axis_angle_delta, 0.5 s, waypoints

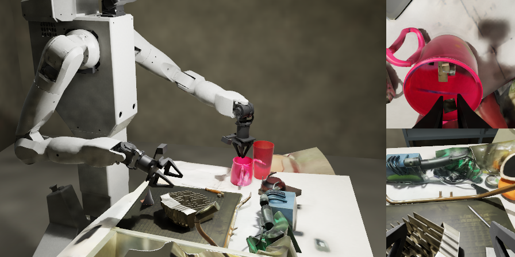R 447 -247 199, 93 0 -36, 0 -100 1, 89. L 584 208 131, -2 -1 -100, -80 60 1, 15. Camera 997 -1600 931, -31 88 -34, 94 34 0

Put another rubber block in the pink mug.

right position: 0.1 0.1 0.2
left position: 0.7 0.5 0.6; rotation: 0.24 -0.94 0.23 1.4; gripper: 0.0
